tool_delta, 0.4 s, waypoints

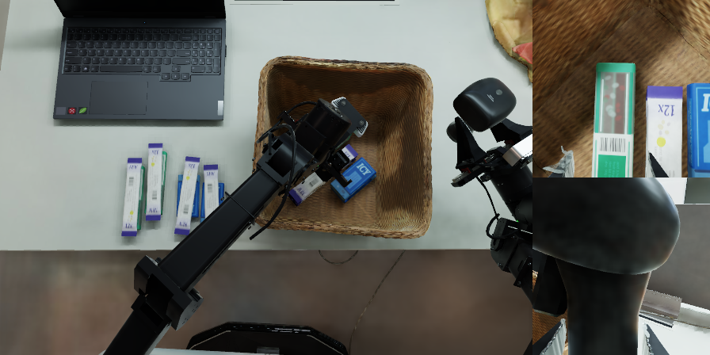R 335 689 263, -52 -17 84, 85 0 53, 46. L 110 831 259, 33 86 38, 66 9 -75, 45. Camera 914, 0 97 23, 100 0 0

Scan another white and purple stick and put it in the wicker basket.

R500500500500500500454 L499493369512499481501
